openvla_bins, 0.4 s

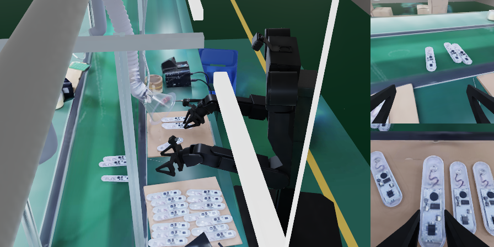R 2 6 2069, -71 62 34, -9 -56 82, 33. L -99 156 1756, -93 22 31, 14 -57 81, 99. Camera 1213, 0 -83 -56

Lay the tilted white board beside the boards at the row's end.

128 128 127 129 129 127 51 128 128 128 128 128 128 254
